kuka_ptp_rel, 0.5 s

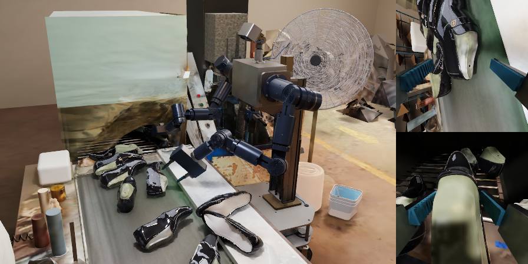R joints 133 -111 -93 -54 -71 93 89, 472 -394 45, 25 -81 -53, -97 -22 -11, 64. L joints -106 -77 135 -106 -14 60 63, 545 193 63, 56 -49 -67, -68 18 -71, 92. Camera 948 1678 836, -32 -88 -34, -94 34 0

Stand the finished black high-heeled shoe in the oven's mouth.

R: PTP_REL {A1 0.99, A2 1.73, A3 0.36, A4 11.86, A5 2.31, A6 -4.48, A7 10.61}
R: GRIP(22.2)
